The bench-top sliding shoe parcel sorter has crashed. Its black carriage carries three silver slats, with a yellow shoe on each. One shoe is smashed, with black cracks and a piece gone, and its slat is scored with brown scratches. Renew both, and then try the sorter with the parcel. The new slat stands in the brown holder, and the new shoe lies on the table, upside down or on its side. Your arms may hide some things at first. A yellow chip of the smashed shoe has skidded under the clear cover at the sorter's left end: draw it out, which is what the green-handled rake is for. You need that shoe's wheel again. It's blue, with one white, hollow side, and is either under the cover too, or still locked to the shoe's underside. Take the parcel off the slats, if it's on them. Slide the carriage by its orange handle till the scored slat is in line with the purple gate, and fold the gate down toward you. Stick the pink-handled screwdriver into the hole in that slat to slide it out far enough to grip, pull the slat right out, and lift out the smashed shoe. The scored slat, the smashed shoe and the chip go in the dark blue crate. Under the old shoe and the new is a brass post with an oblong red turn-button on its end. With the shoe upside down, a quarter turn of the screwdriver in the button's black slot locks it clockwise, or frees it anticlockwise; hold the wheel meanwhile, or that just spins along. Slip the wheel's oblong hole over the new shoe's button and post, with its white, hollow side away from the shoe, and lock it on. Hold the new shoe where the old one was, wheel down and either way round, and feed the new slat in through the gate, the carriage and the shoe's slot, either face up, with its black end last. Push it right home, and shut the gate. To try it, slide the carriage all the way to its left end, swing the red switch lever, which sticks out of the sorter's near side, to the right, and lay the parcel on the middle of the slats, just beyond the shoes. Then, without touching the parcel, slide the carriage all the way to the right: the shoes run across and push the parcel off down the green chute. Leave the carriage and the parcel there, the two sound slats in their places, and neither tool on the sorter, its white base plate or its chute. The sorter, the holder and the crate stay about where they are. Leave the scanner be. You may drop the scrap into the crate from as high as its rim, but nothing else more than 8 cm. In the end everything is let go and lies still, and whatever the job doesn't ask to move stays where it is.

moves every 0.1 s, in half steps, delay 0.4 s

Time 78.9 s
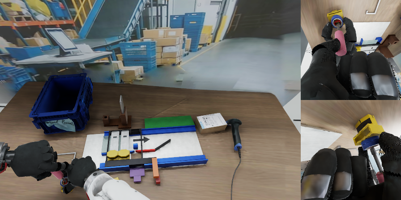C546 R421660304422557473533501405030e532612241 L421636304517597484577497564017e370550227

hold
hold
hold
L500502500500488500490
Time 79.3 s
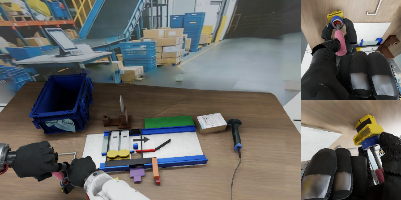C546 R421660304422557473533501405030e532612241 L421637304517597484577497564017e370550228

L500502500500476500490
L502500499502470499490
L502500499502468499490
L502500499502478499490
L503500497500486500490
L502500499500476500490
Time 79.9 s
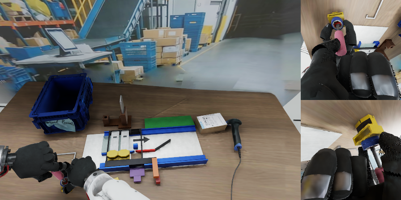C546 R421660304422557473533501405030e532612241 L420637304518597486567498574017e371555221

L502500499500466500490
L503500497500462500490
L503500497500462500490
L503500497500460500490
